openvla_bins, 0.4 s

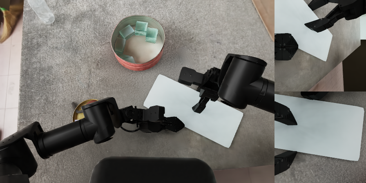R 247 35 859, -5 33 94, 31 -89 33, 72. L 168 134 824, 84 19 51, -5 96 -26, 0. Camera 854, -3 -26 -96

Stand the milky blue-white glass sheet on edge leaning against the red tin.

128 127 120 135 86 147 168 129 127 129 128 128 128 0
